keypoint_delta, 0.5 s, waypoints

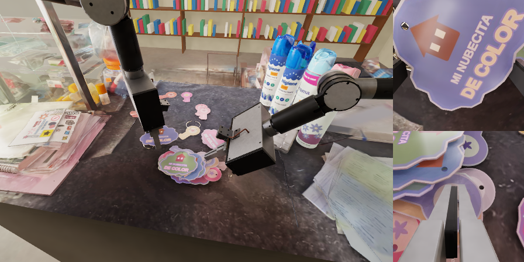R 33 363 317, -69 70 17, 23 -1 97, 0. L -111 324 354, 6 100 1, 43 -2 -90, 71. Base. Head 9 41. Camera 394, 0 66 75, 100 0 0

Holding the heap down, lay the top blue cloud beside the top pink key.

R500500500 L584509641504504535518489516 B500500500 E500500
